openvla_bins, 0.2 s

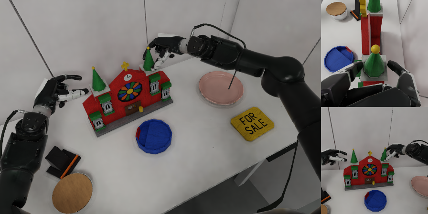R -42 -161 833, -62 69 37, -49 -71 51, 49, tips -10 115 179, -8 186 179, -9 118 108, -35 125 113, -59 129 105. L -260 -74 744, 83 -23 51, -51 -71 49, 51, tips 9 113 183, 9 187 180, 12 122 112, 39 125 116, 64 129 106. Camera 789, 0 -60 -80

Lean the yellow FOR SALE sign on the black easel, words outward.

143 114 120 126 128 126 140 128 128 128 128 128 128 128 128 128 128 128 128 128 128 128 128 128 128 128 128 128 140 128 128 128 128 128 128 128 128 128 128 128 128 128 128 128
